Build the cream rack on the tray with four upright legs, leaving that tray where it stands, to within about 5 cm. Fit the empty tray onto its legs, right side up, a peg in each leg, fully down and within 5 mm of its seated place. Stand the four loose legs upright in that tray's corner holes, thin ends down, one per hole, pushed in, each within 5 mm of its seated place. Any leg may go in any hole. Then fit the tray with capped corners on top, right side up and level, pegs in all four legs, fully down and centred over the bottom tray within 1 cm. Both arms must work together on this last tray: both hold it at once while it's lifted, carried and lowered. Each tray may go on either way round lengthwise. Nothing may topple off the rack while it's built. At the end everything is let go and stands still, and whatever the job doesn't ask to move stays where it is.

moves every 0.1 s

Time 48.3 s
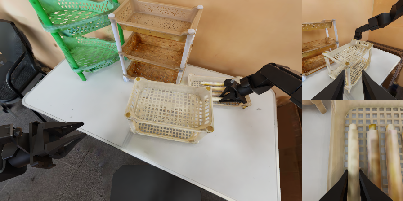C560 R588642337444583502506503600018e622558280 L462581281590504543543500410028e392569192

R506441507509489500490
R510442512513485499490
R503451508513483497490
R498460501511482497490
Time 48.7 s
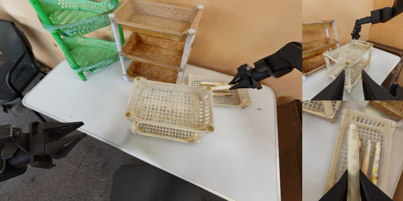C560 R590622342445583504487487598017e630547278 L462581281590504543543500410028e392569192

R495464498510482497490
R493463500511483497490
R489462499512483498490
R487464496511483498490
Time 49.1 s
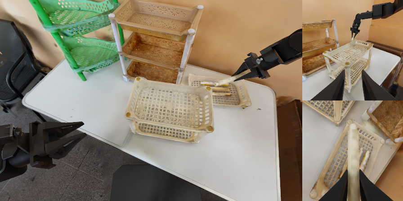C560 R588608342447585504465474590017e633538277 L462581281590504543543500410028e392569192

R484466494511482497490
R481467495511482497490
R477467493511482497490
R475469493511483497490
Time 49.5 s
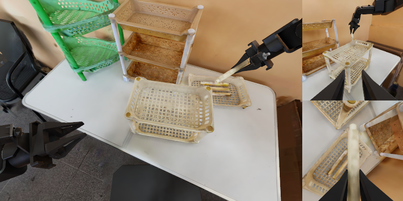C560 R580596342450587505444463574018e635531277 L462581281590504543543500410028e392569192

R472470492510483498490
R471472491510482498490
R468473491511482498490
R465474490511482498490
